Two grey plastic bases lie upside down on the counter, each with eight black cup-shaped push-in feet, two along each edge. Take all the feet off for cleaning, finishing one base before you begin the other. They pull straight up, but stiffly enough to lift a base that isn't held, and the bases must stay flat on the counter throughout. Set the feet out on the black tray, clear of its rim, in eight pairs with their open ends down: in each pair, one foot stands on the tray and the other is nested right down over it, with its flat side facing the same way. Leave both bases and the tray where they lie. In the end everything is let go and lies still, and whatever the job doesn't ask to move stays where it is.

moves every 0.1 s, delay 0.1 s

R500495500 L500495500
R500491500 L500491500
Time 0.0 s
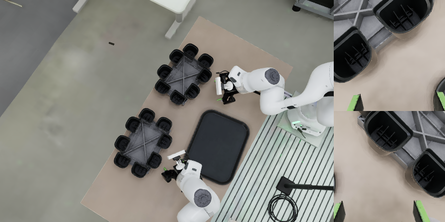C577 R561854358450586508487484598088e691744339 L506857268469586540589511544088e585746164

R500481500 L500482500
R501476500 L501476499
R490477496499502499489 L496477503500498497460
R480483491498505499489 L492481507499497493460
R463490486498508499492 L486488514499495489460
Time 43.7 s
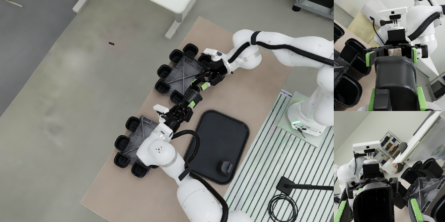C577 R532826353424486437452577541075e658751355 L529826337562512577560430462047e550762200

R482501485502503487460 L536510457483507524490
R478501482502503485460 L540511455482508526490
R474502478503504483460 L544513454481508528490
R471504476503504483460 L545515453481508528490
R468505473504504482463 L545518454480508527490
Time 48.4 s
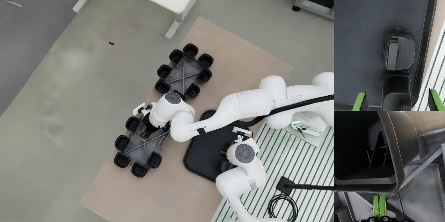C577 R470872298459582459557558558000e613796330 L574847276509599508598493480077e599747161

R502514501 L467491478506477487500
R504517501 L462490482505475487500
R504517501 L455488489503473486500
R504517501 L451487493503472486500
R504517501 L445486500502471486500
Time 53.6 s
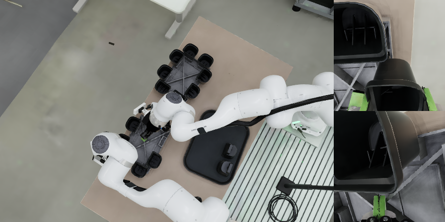C577 R469872298458581458557559557000e613796330 L444856294507599514412500547062e533781209

R502508501 L499476497
R500498500 L499473497
R500487500 L506472490502498496490
R499475500 L513474482505495492490
R502467497500499504540 L520478473508492486490
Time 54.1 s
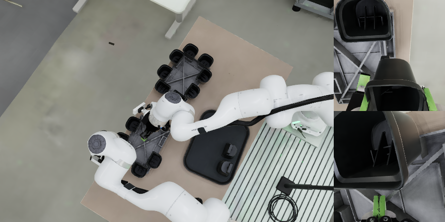C577 R469868298459581459557558558000e614794330 L446842293510598517411502545062e534779206

R505467494499497507540 L524480470510491483490
R508468489498495511540 L526484469512491478490
R509467488497494513540 L525486467513490476490
R508465487496494515540 L522488466514490473490
R509465485496493516540 L520489468515490472490
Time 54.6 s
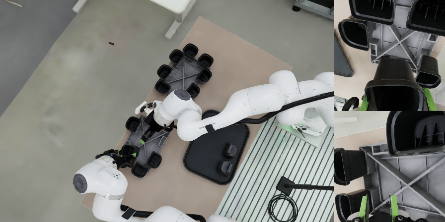C577 R471850294449572454542568560033e620782331 L458829277539583540409528531062e536767192

R506465481496491517533 L517491470515492470490
R505466480496490517524 L513493472515493470490
R503466479495490517516 L507494476515494469490
R503467479495490516507 L504496478514494469490
R502469477496490515500 L499498481514496469490
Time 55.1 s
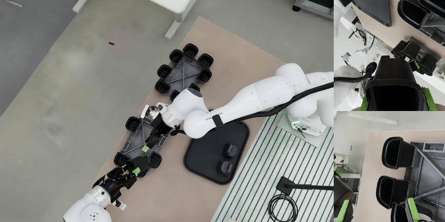C577 R474831284439552440510580559070e625774336 L465823263566538565431564533062e529769181

R501471476496490514500 L497498484514496469490
R498476475496491512500 L494499489513498471490
R496480476497492511500 L492500491512498474490
R492488476497494509500 L492500494509499479490
R490491475497495507500 L492501495508499483490
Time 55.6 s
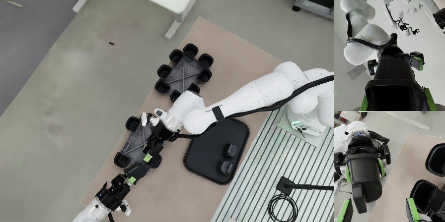C577 R475819271440535428482582554070e624775338 L463821256569486571467581548062e517782175

R484501476499497503500 L496501497504500491490
R480507476 L499502500501500497490
R480509478
R483507483 L501503500
R488503491499501501460 L501506499
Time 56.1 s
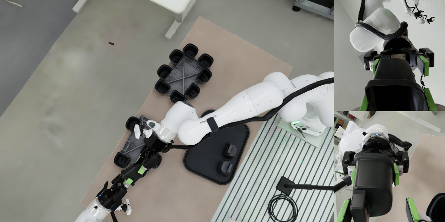C577 R468821258442532425477582553070e617786332 L462820255567474570476581553062e514786174

R492501495499500501460 L500505499
R496501498500500500460 L500503499
R497500500500500500460
R498500501500500500460
R499501501500500500460
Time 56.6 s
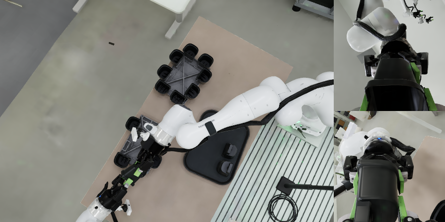C577 R465821256442531425477582552046e615790329 L461821255566474571476582552062e514786173

R499501501500500500460
R499501501500500500460
hold
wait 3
L501499500500501500515
L501499500500501500515
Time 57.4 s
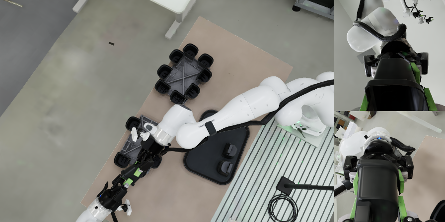C577 R465821256442531425477582552046e615790330 L461821255566475570476582552062e514786173

L499500498500500499515
R500500501 L495502497499499500507
R505498505 L488503492
R511497509 L484503489
R520496513499502497490 L484505490499502502500
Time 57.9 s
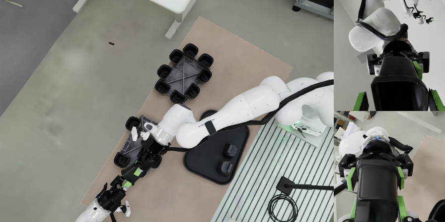C577 R466821257442531425477582552046e616789330 L460821253566475570476582552076e513788173

R525497514498504494490 L487506493498503505500
R531498514498506491490 L491506501496505510500
R534500514497507489490 L493506504494505512500
R538500517497508487490 L496507506493507514500
R540501517496509485490 L498508507493507516500
